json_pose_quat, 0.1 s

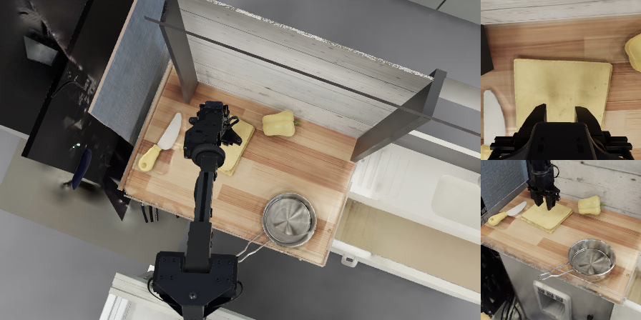R 378 123 42, 2 1 -100, -6 -100 -1, 31. Camera 231 23 1005, 12 4 -99, 35 -94 0
{"arm": {"position": [0.378, 0.123, 0.042], "rotation": [0.003, -1.000, 0.029, -0.008], "gripper": 0.031}}

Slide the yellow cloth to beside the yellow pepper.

{"arm": {"position": [0.377, 0.123, 0.033], "rotation": [-0.001, -1.000, 0.029, 0.004], "gripper": 0.030}}
